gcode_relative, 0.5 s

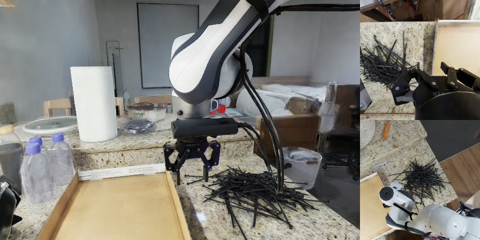R 434 170 113, 0 0 -100, 25 97 0, 69. Camera 1 412 399, 87 -42 -25, -44 -90 -1

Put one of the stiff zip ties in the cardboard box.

G91 G1 X59.3 Y-82.9 Z65.5 A-0.1 B-0.1 C0.0 S88.6
